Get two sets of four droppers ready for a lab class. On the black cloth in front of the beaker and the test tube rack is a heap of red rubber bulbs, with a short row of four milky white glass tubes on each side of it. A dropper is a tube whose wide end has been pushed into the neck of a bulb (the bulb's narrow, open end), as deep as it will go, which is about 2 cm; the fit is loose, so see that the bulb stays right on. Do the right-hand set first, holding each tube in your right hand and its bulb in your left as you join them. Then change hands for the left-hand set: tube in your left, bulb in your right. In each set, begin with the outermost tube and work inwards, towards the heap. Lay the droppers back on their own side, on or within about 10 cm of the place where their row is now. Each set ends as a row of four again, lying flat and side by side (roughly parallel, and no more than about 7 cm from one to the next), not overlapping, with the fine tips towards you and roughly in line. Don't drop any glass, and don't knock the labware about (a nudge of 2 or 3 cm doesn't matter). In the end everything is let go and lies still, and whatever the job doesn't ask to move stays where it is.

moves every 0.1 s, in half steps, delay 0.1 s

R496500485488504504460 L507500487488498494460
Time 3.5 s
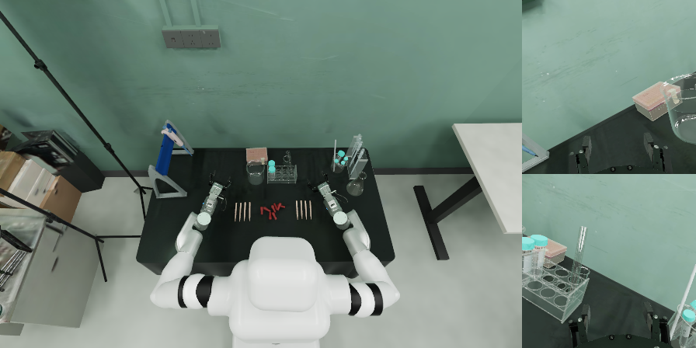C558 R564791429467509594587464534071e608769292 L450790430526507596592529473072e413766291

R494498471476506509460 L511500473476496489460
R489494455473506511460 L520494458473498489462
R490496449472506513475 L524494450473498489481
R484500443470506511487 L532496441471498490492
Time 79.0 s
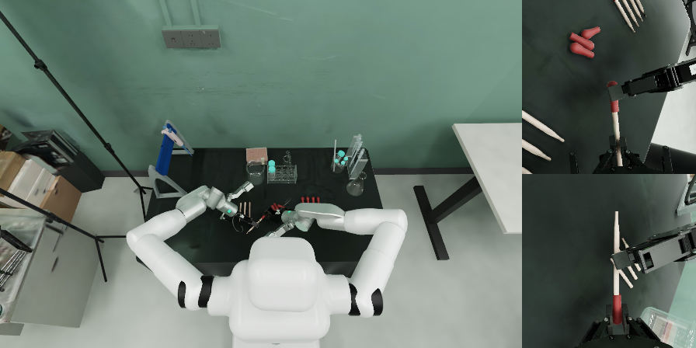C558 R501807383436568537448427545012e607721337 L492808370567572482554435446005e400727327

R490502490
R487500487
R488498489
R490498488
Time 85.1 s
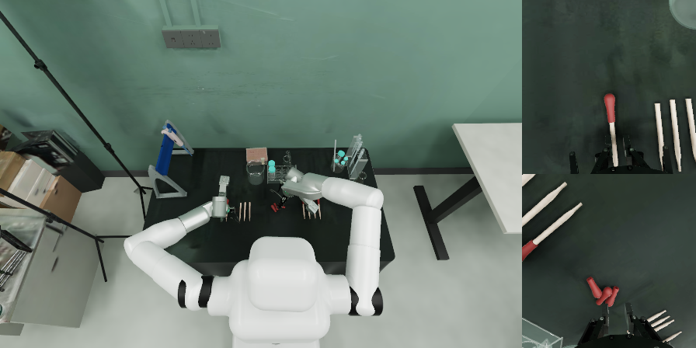C558 R521806394480598497449487415022e580701348 L456816394500593537600500500015e397731322

R511506520507470487500e478508505 L537462488500500500500
R508504516508480491500e495514504 L533474493
R502508509503484495500 L533484496499502498500
R506510511503482495500 L529490497
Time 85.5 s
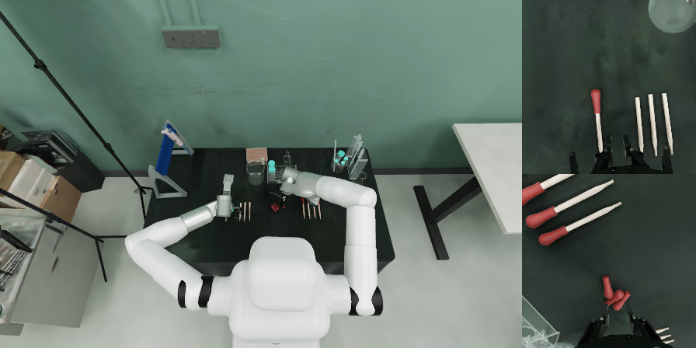C558 R523807398489599499465496406022e576701349 L462810391500593536600500500015e398730323

R507510512505484493500e494514502 L533492499500502500500
R508508509505488493500e504518502 L527494499
R501506504502494499500 L519496498
L514500499499502498500e507486515
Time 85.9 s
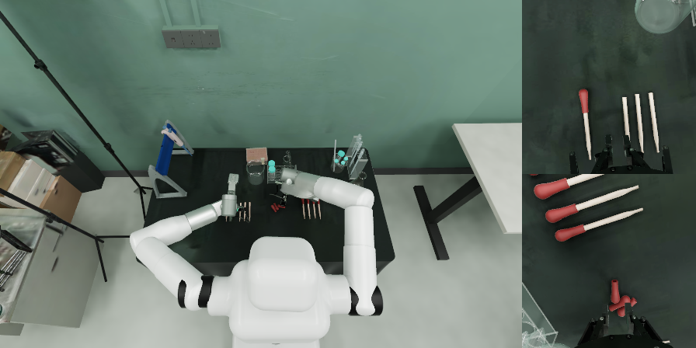C558 R525809400493600502475500403022e575703349 L467809391500593536600500499015e400731326

L514502499e507484518
L513502503
Re510514500 L514504501498500501500
Re510514500 L513506500
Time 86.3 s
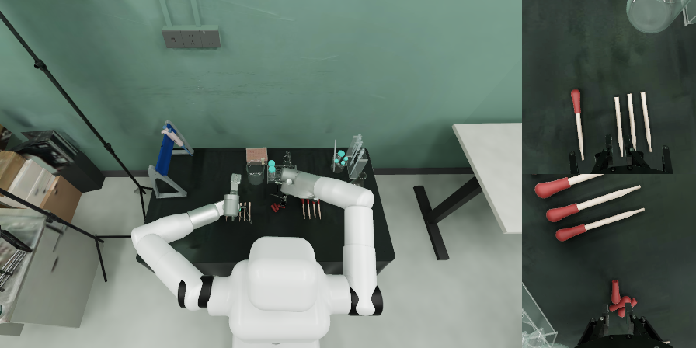C558 R525809400493600502476500403022e575704349 L470809391501594535600499498015e402729328

R497502497 L507504499
hold
hold
hold
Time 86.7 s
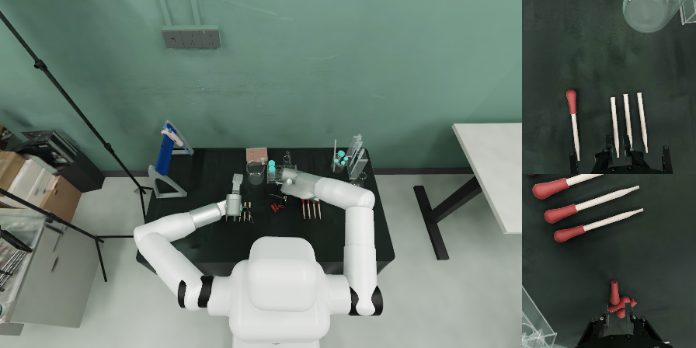C558 R525809400492600501476499403022e576705349 L471809391501594535600500498015e403730330

hold
hold
hold
hold
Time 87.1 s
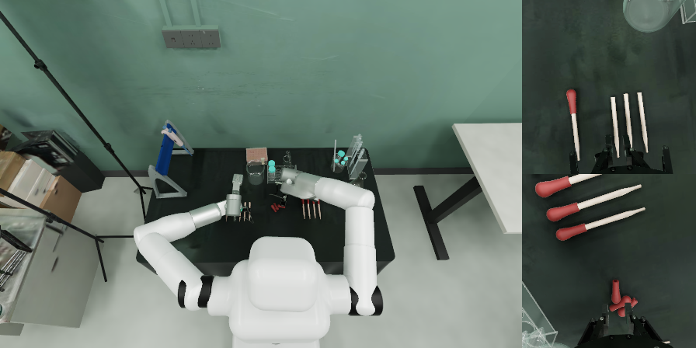C558 R525809400493600502476500403022e576705349 L471810391501594535600500498015e403730330

R500514500 L499514506
R499530498 L499528511498502501500
R497540500500498500500 L501522507
R496542498 L501510502
R496540501 L502518506
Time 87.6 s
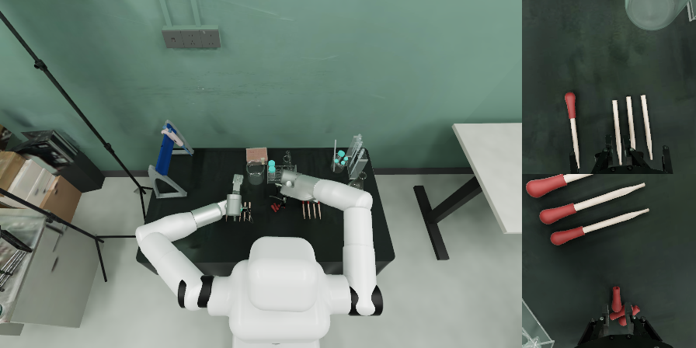C558 R525814400492600502476500403022e575709350 L471813392500594534600500498015e404731330

R494538499 L503532510498500501500e514500514
R496530498e500530500 L500536510e515500516
R497522500e504524499 L502528512
R496512498498500504478 L500520510
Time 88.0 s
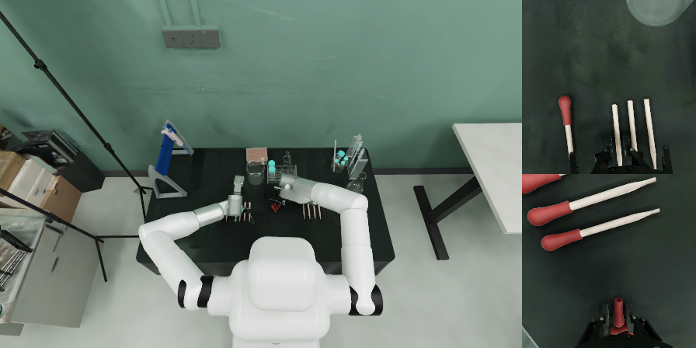C558 R524821400493600502477500403022e574714350 L471819394500594533600501498015e406731332

R500508500500500503478 L502516506
R502506499500500500488 L501510504
R500504500500500500489 L501506502
R500498500500500500489 L500506500500500500485
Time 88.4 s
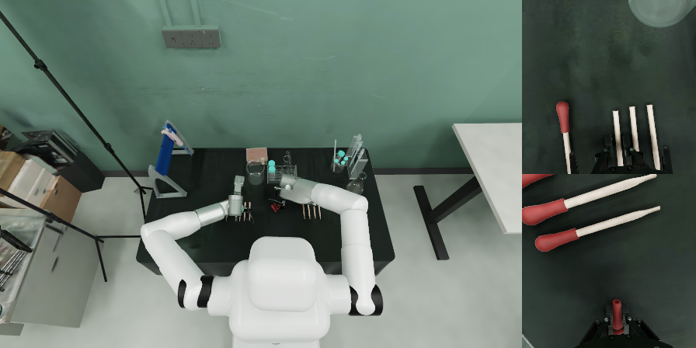C558 R524822400491600501477499403011e574715350 L471821395500594534600501498015e407732333

R500490500 L500508500500500500485
R493470495497514505490 L499506498500500500492
R488452494493530513490 L500504497500500500495
R481452495493536516490 L500498497497502500495
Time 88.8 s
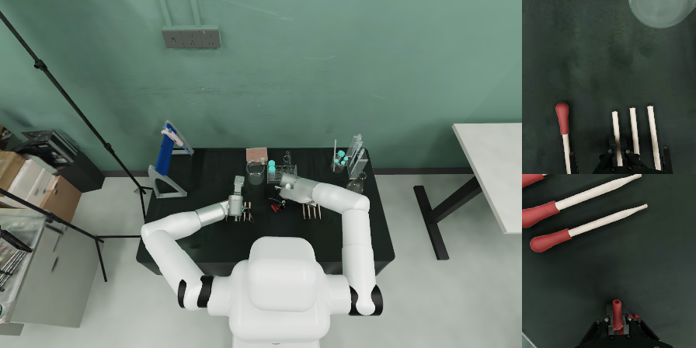C558 R523818399489599499470496405011e576715349 L471822395500594534600501498005e408732333

R477462491494536515490 L502490496497502500495
R472474484494534518490 L505470491498508491495
R472482482494534518490 L507452487500516484495
R476488483494536518490 L502452483500518482495
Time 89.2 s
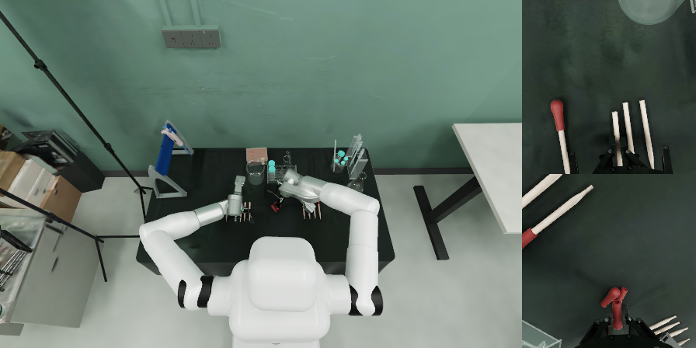C558 R518811397478597500447488416011e584716348 L473819393505595532600497493005e406731332

R474492480494536518490e532516489 L506460479499520480495
R478496482494536515490e528508490 L507468474498520481495
R483496488497534513490 L507474474498518481495
R483496488497536515490 L508480472498518481495
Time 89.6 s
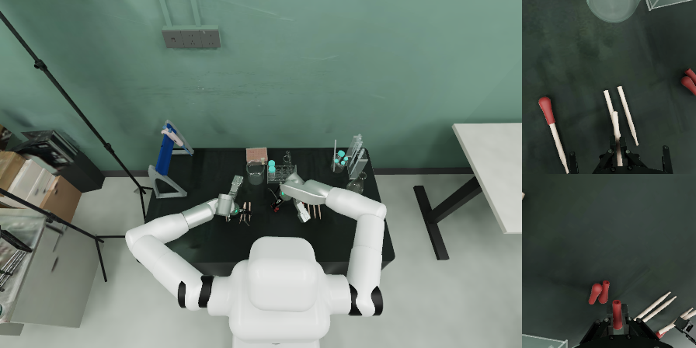C558 R513809394467594504429478434011e591721345 L475812388523593528596483478005e398726325

R484498487494536515490 L507484474496520483495
R486498489494536515490 L507488474495520481495
R487500490496536514490 L505488478495518481495
R488502489496536514490 L504492479493518485495
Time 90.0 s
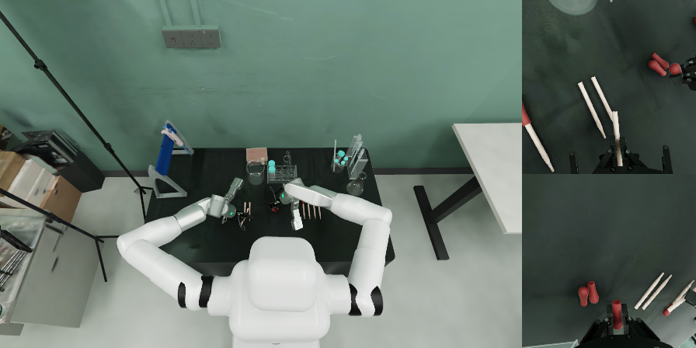C558 R510808392459591511417468455011e597725342 L479809382540589520588468465005e394724321

R488500489496536514490 L505496478492518484495
R490500490493536513490 L505496481492518484495
R490500490493536513490 L502500480490518485495
R491502492494538515490 L505500481490518485495
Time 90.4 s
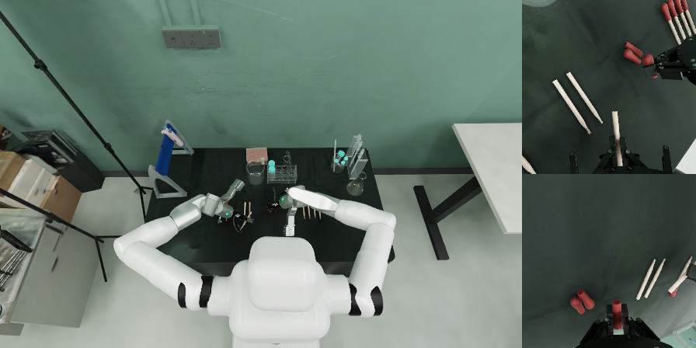C558 R507808391454587520411458480011e601729339 L482808377553584508577455455005e393724319

R490502488493536516490 L508498481490520485495
R491504486491536515490 L513498481490520485495
R491502489491534515490 L515500483489520486495
R488502489493534516490 L519502485487520487495
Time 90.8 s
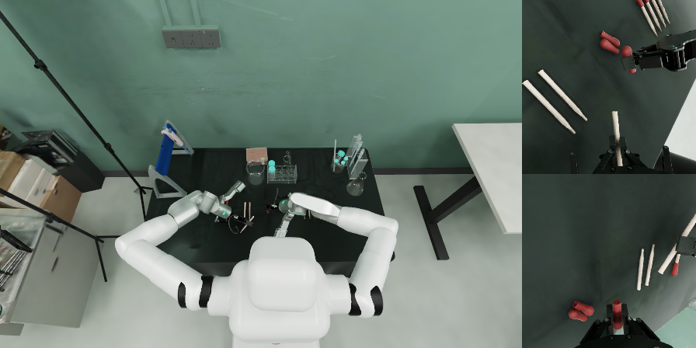C558 R505808390451583529415448506011e604733336 L484808372563577494564443448005e394724321

R490502490493534516490 L522502489487520487495
R486504486492534519490 L514500499492512491495
R486504486494534521490 L504500505
R483504483494532521490
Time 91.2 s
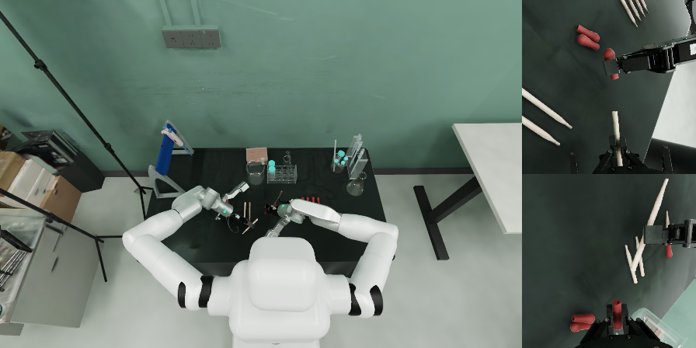C558 R503808389449577538427438528011e606739332 L487808370567572481554435446005e398725326

R485504484495528519490
R489504486496518514490
R491504486498514510490
R490500490499516511490
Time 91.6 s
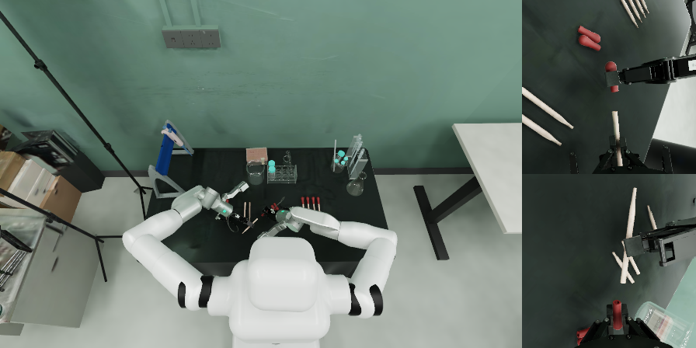C558 R500808387448572545441431542011e607744328 L487808370567572482554435446005e398725326

R487502487500516513490
R486504489500516513490
R488502489499508506490
R494500492
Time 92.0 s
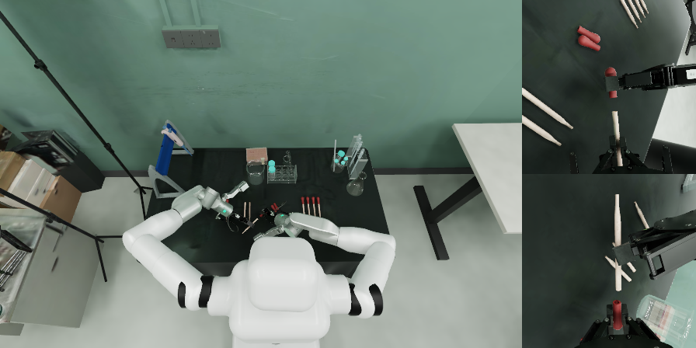C558 R498808386448568551451427547011e606748326 L487808370567571481554435446005e398725326

Le501490504
Le501490504
hold
hold
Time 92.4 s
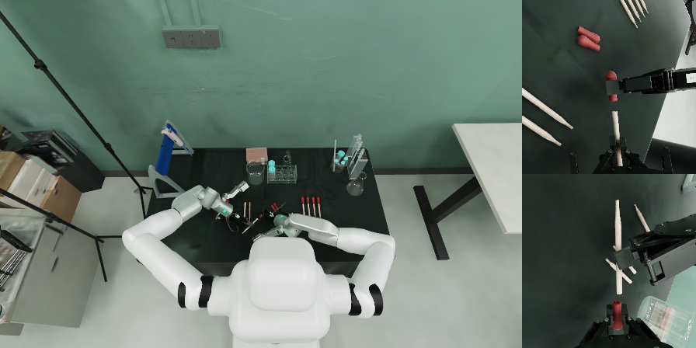C558 R498809385448568551451427548011e606748326 L487808370567572481554435446005e398724327

hold
hold
hold
hold
hold
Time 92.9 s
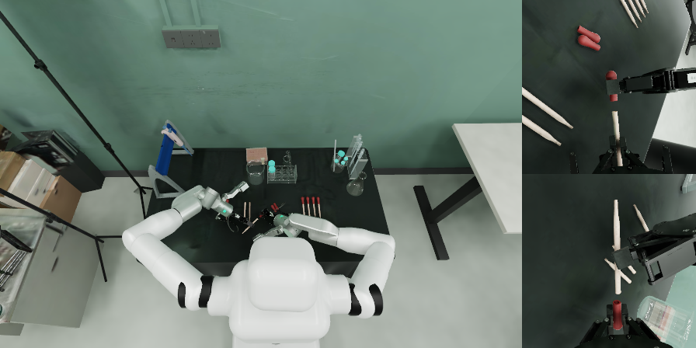C558 R498808385448568551451427548011e606748326 L487808370567572481554435446005e398724327

R495498497
R491496495
R488498492
R490500490
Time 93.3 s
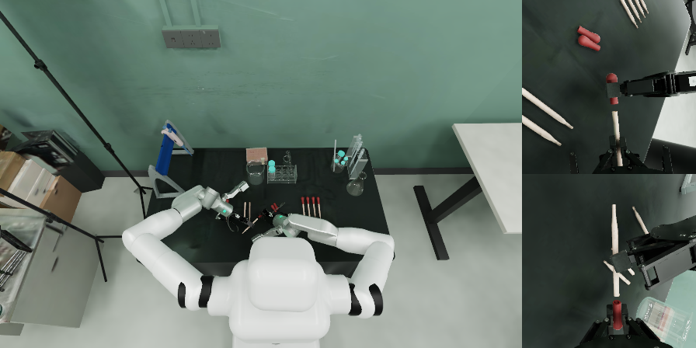C558 R497808384448568551451427548011e605749326 L487808370567572481554435446005e398724327

R492502491
R495502494
R498504494
R498502494
